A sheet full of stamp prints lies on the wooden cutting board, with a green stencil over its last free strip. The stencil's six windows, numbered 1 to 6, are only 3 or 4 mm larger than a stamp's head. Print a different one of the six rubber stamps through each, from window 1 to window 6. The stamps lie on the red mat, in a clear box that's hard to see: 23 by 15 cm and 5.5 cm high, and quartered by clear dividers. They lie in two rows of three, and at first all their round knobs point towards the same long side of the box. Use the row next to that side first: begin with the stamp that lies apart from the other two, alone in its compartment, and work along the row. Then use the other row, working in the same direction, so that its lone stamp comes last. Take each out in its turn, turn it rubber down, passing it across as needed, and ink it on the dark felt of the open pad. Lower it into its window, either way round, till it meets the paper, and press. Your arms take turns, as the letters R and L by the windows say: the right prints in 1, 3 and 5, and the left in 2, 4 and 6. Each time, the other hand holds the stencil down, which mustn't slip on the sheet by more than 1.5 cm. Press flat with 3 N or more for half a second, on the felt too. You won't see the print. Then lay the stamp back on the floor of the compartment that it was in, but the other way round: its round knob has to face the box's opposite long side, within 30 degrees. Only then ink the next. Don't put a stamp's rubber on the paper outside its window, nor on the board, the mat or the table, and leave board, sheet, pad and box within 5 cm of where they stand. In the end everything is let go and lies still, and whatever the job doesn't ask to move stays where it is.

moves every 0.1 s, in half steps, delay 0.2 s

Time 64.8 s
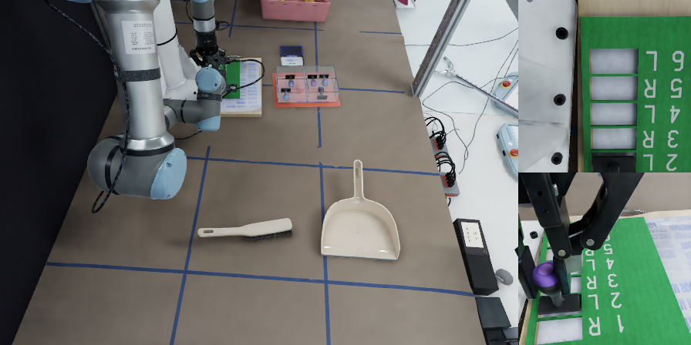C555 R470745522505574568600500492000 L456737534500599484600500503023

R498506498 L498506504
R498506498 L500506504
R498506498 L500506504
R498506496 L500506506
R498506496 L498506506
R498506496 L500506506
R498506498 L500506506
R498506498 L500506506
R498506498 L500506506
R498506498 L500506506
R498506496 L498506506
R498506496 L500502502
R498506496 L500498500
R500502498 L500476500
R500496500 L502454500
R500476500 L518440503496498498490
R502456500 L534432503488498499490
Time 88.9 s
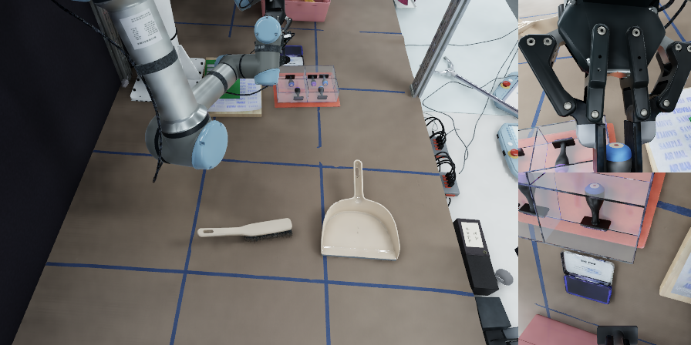C555 R520710546513567573404528492023 L521714548503566425401513508012

R500500502500500500477
L500500498500500500517
L500500498500500500517
L498494502500500500517
L498490506500500500517
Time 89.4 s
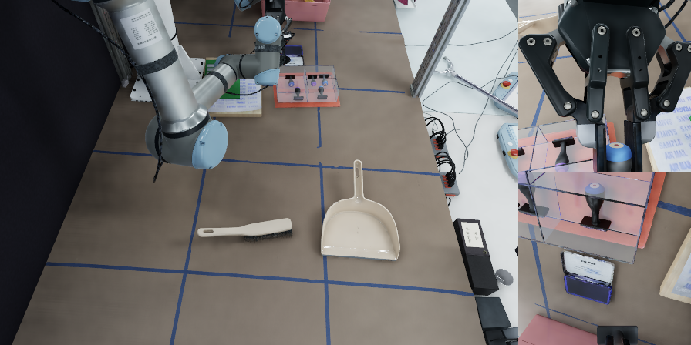C555 R520710546513567573404528492023 L521715548503567425401513507012

L498478528500500500511
L498466548
L502474580
L506486604
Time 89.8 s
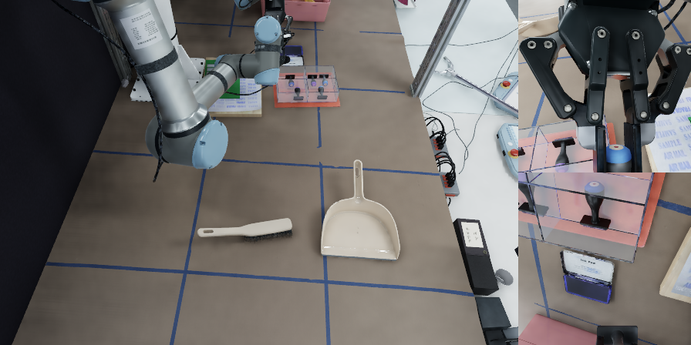C555 R520710547513567573404528492023 L520713550503566425401513507028

L507496592
L505500574
L504502548
L502500528
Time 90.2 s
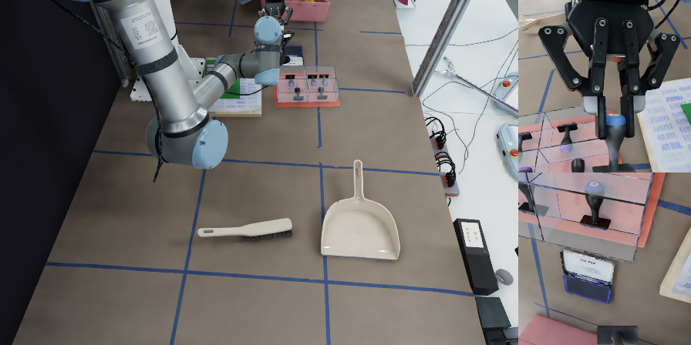C555 R520710547513567573404528492023 L521712561503567426401513507028

L501498514
L501498508
L500498504
hold
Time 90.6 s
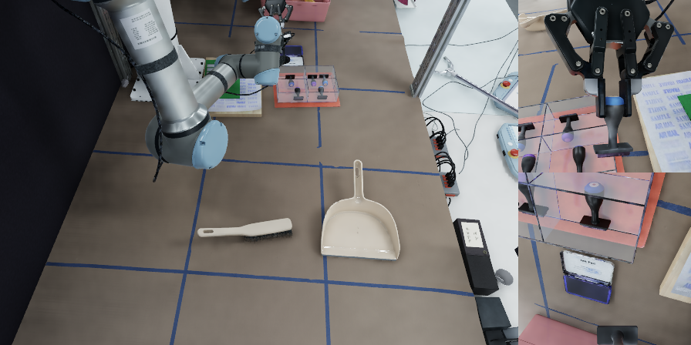C555 R520710547513567573404527492023 L521712564503567426401513507028

hold
hold
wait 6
L500500498500500500471
L500500498500500500471
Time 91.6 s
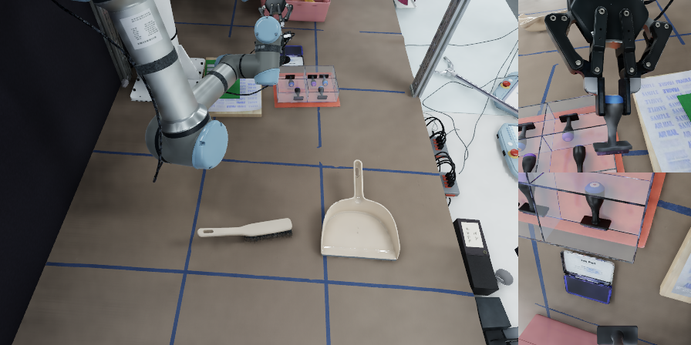C555 R520710547513567573404528492023 L521712564503567425401513507028

L494502498500500500471
L486504499
L452514500502500502485
L418522498504500504500
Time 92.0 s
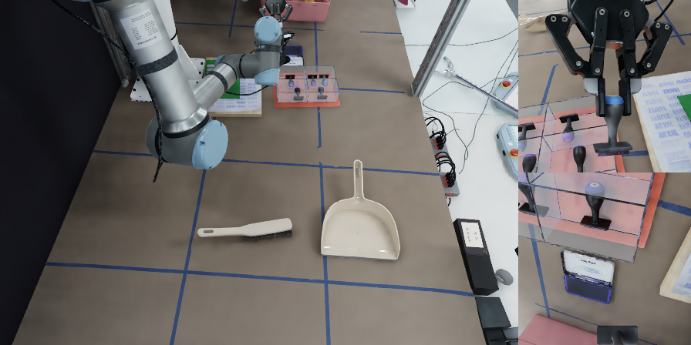C555 R520710547513567573404528492023 L521712564504566425401514507000

R502502506498500500490 L369534498507500508500
R505504512494502502490 L333544496509500509500
R521514543482504507490 L305550496509500511500
R533522572471506512490 L289554498511500513500
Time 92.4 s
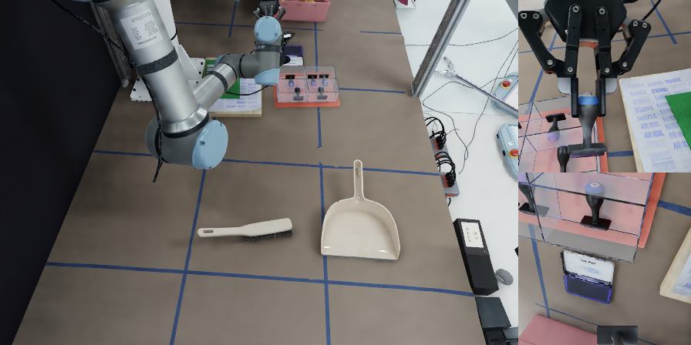C555 R520710547513567573404527492023 L510714564502568426401512507000

R554534612453510519490 L279556498511500513500
R569544645442512524490 L275556499511500513500
R579550669430514527490 L285558498511500511500
R584552684424516528490 L295558499511500511500
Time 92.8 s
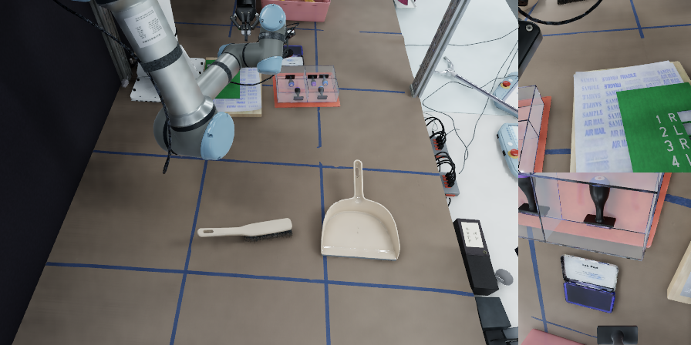C555 R525713556511577563403521492023 L485721563499571429400506508000

R580550681426516528490 L338566500509500509500
R577548671428516525490 L374576501507500508500
R558554636441514518490 L418582502504500506500
R542560603455510513490 L450588502
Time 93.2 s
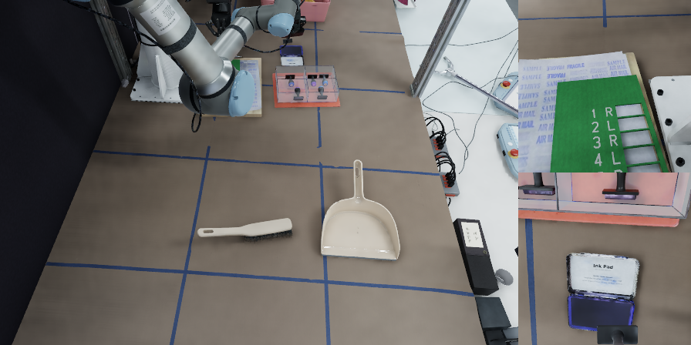C555 R536720578505593536400507494023 L463728562496573432400501508000

R523570566471506508490 L472574502
R511580539482504505490 L486558501
R504572522492502503490 L492538501
R499562512 L496524502
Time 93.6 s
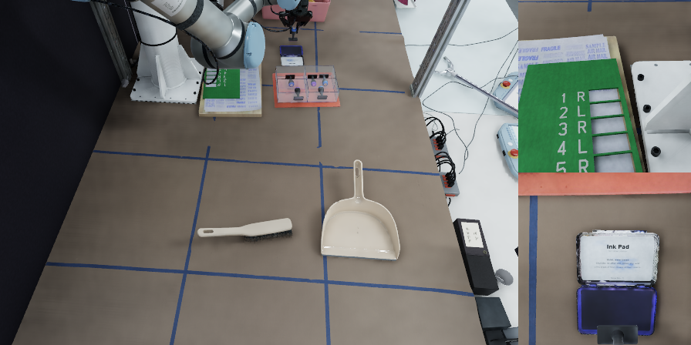C555 R542728590501598518400501498023 L457738562495574433400500508000

R498544506 L498514502
R496528504 L498508502
R496516504 L498504500
R496508504
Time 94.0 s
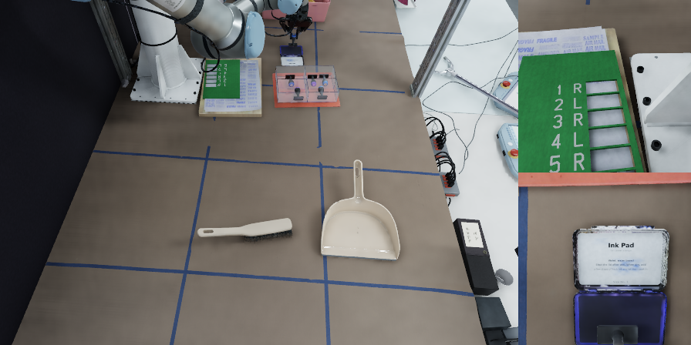C555 R542735591500599517400500498023 L457740562495574433400500508000

R496504504
R496502502
hold
hold
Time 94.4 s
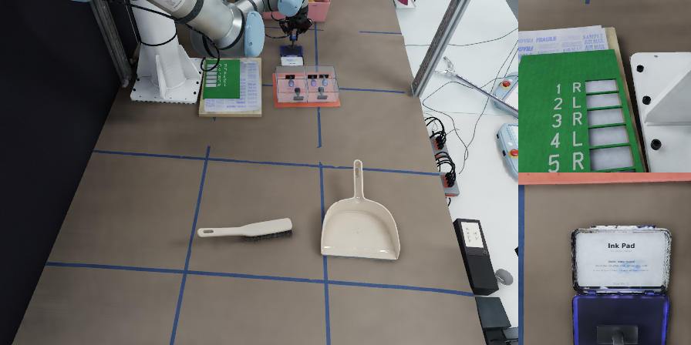C555 R542736591500599517400500498023 L456741562494574433400500508000

hold
hold
hold
hold
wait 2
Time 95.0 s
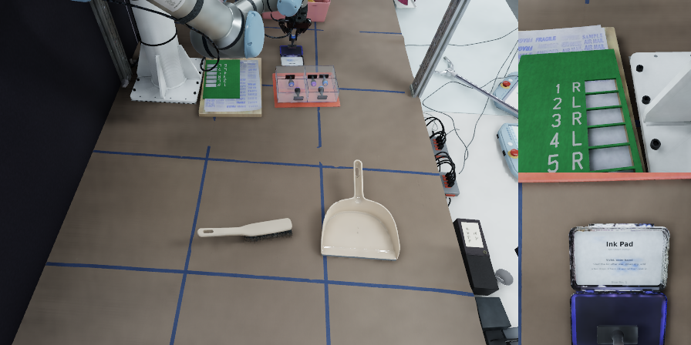C555 R541736591500599517400501498023 L456741562494574433400500508000

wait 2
R500506498
R498508498
R498520500
R496534500
R496536500
R496534500
R496522500
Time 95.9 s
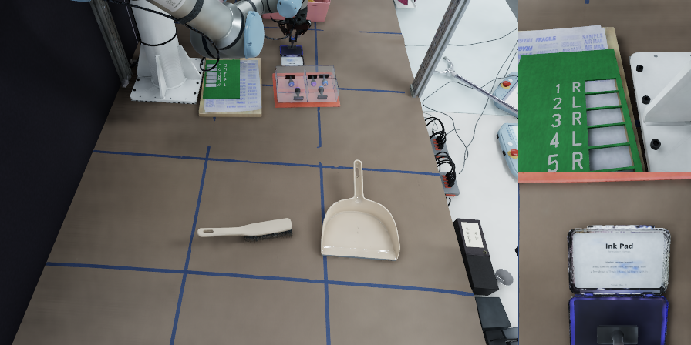C555 R541739591500599517400500498023 L456741562494574433400500508000

R496516496
R494514494
R493514492
R493514492
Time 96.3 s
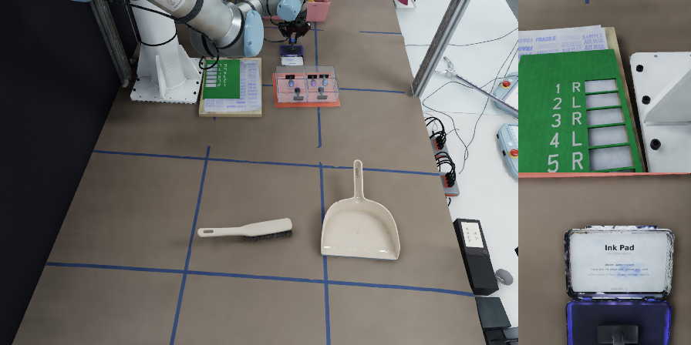C555 R541740591501598518400501498023 L456741562494574433400500508000

R495514492
R495514492
R495514492
R495512492
R495512492
R495512492
R495512492
R495512492
R495512492
R495512492
R495506492
R495498492
R493472492
R493448492
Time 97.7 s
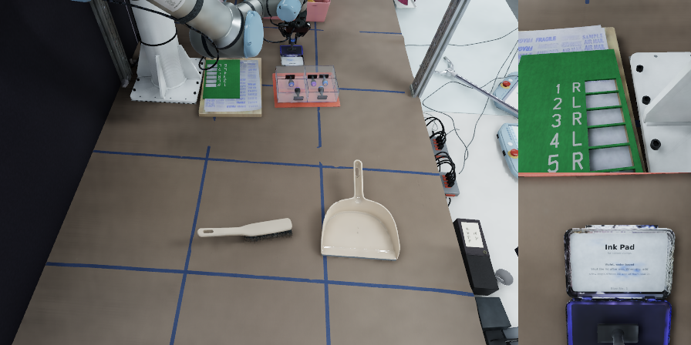C555 R541740591501598518400501498023 L456741562494574433400500508000

R483438485
R473430482
R437448459
R401466439
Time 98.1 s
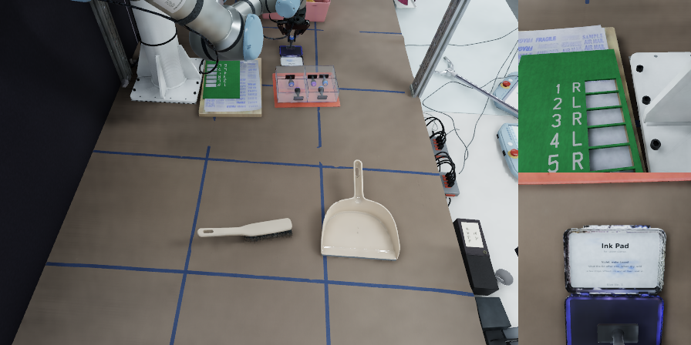C555 R539734590500599517400500498023 L456741562494574433400500508000

R362480418
R332490404
R315494391
R305496386
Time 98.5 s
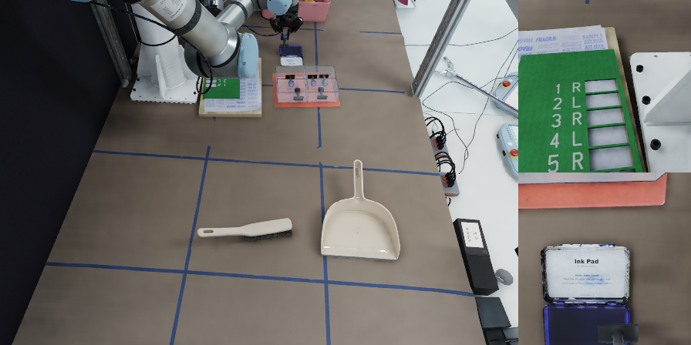C555 R527731583500599517400500498023 L456741562494574433400500508000

R301496382
R299496383
R299496383 L500504502
R299496383 L500506504
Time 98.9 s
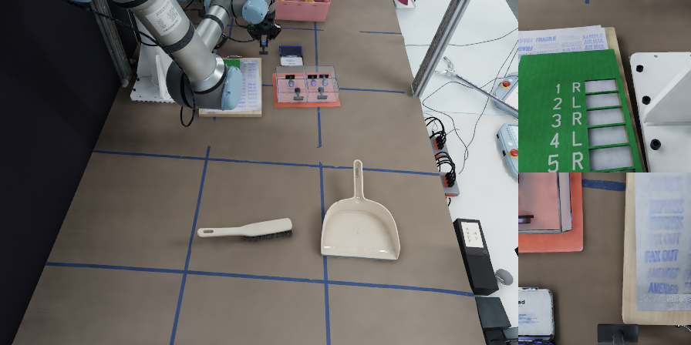C555 R504730569500599517400500498023 L456741562494574433400500508000

R301496382 L500518504
R301496384 L500530504
R318496393500498500490 L500532504
R332496402 L500530502
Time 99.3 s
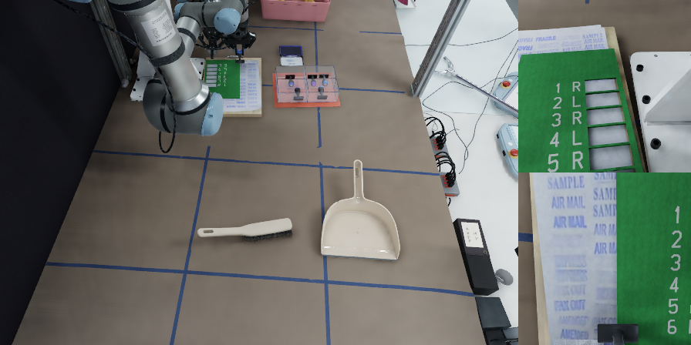C555 R479730555500599517400500498023 L456742563494574433400500508000

R372504425 L500522502
R408512445 L498516502
R443520466 L498510502
R469526482 L498508502
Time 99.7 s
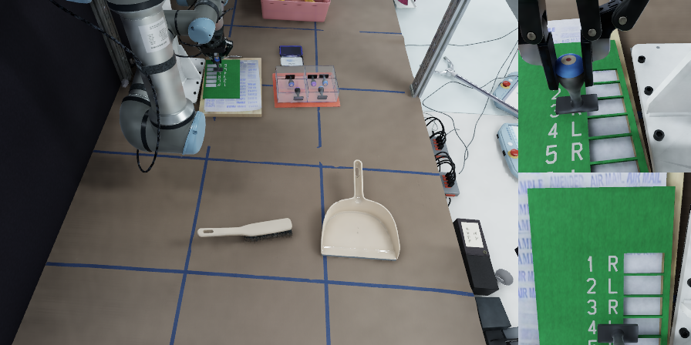C555 R461731544500599517400500497023 L456745563495574433400500508000

R483520493 L498506502
R492514499 L498506502
R496510500 L498506502
R498506500 L498506502
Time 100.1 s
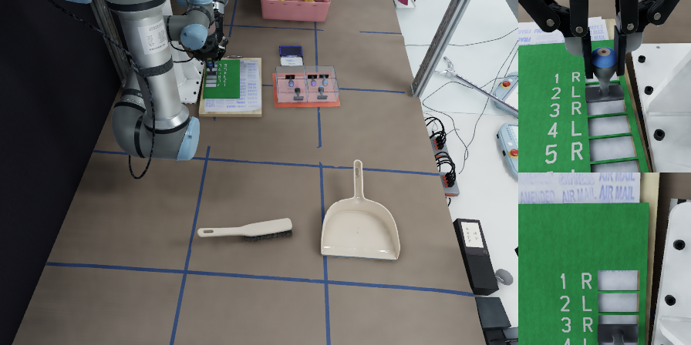C555 R457733542500599517400500497023 L456745563495574433400500508000

R500504502 L498506502
L498506502
L498506502
L498506502
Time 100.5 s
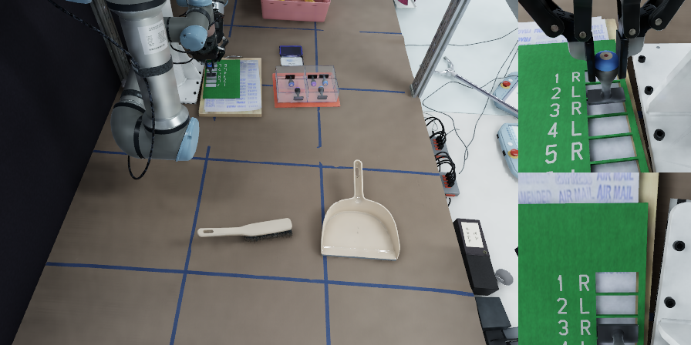C555 R457734542500599517400500497023 L456745563495574433400500508000

L498506502
L498506502
L498506502
L498506502
L498506502
L498506502
L498506502
L498506502
R500500500 L498506502
R498504502 L498506502
R498508502 L498506502
R498512502 L498506502
R498514502 L498506502
R498514500 L498506502
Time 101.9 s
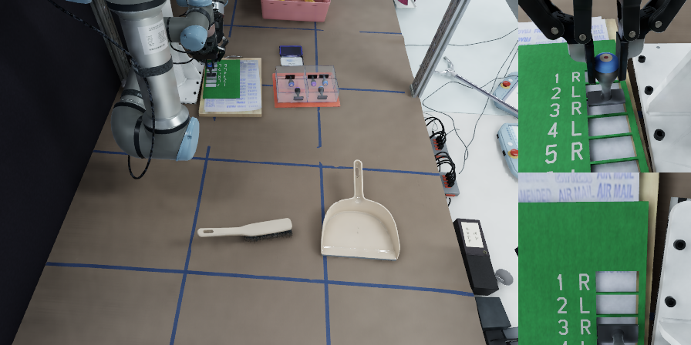C555 R457734542500599517400501497023 L457745563495574433400500508000

R498512500 L498506502
R498510500 L498506502
R498508498 L498506502
R498506498 L498506502
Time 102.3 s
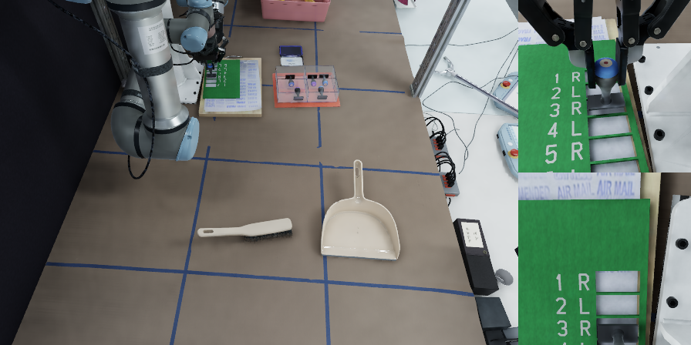C555 R457735542500599517400501497023 L457745563495574433400500508000

R498504498 L498506502
L498506502
L498506502
L498506502
L498506502
L498506502
L498506502
L498506502
L498506502
L498506502
L498506502
R500500500504500500490 L498506502
R500504498 L498506502
R500508498 L498506502
R500508496 L498506502
